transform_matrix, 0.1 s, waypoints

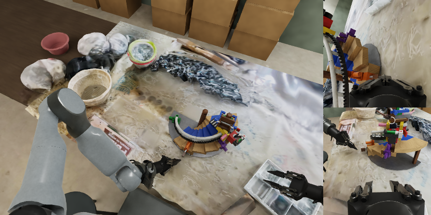R 469 -343 166, 16 77 -62, 98 -21 0, 42. L 417 1 34, 68 -53 -51, -62 -6 -78, 0. Camera 135 -39 949, 47 23 -85, 44 -90 0
right matrix: 0.134 0.977 0.164 0.469 0.603 -0.212 0.769 -0.343 0.787 -0.004 -0.618 0.166; gripper: 0.042
left matrix: -0.381 -0.624 0.682 0.417 -0.847 -0.059 -0.528 0.001 0.370 -0.779 -0.506 0.034; gripper: 0.000

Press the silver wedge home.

right matrix: 0.129 0.977 0.168 0.470 0.602 -0.211 0.770 -0.343 0.788 0.002 -0.616 0.169
left matrix: -0.371 -0.630 0.683 0.431 -0.853 -0.060 -0.518 0.001 0.367 -0.775 -0.515 0.033
